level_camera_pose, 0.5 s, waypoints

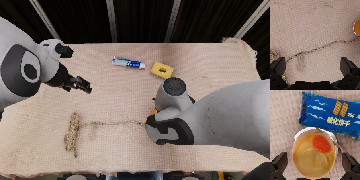R 118 792 194, 0 100 0, -24 0 -97, 85. L -209 558 222, 28 96 -2, 94 -28 -21, 85. Camera 828, -1 93 37, 100 1 0
R529698299500600500476500403085 L448640305528596498594472479085

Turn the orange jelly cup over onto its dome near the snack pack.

R529700299500600500476500403041
